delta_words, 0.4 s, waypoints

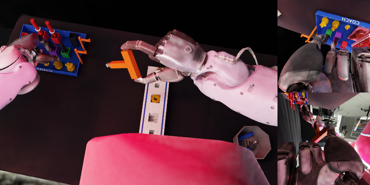R -9 511 262, -85 50 14, 32 72 -62, 73, tips -61 -48 201, -61 -137 202, -28 -75 101, -8 -76 93, 11 -84 84. L -299 695 391, 26 94 21, -68 2 74, 33, tips -50 73 196, -47 116 195, -28 79 96, -7 80 91, 13 87 82. Camera 790, 0 94 34, 100 0 0

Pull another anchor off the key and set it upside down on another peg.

R right 0 close 43t500500500i500500500 L left 2 up 39 tipaway 0 open 3r500500500
